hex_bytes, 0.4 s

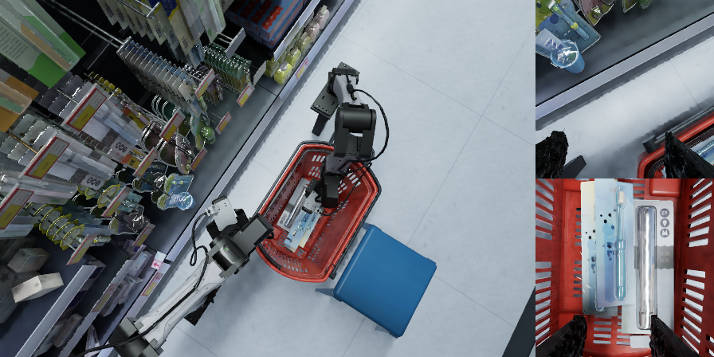R 179 1243 156, -20 92 -33, -86 0 51, 42. L -119 927 70, -27 81 51, 89 1 45, 62. Camera 1488, 0 98 19, 100 0 0

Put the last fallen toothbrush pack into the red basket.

98F7FB3D67E58028048DB800800800800800800572
